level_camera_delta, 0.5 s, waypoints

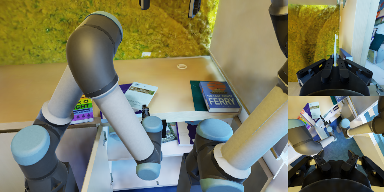R 43 120 410, 0 100 0, 87 0 -49, 85. L 2 708 813, -11 0 99, 0 100 0, 8. Camera 1183, 0 61 79, 100 0 0

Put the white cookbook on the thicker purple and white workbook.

R500499500500500500500 L452502474501460500492
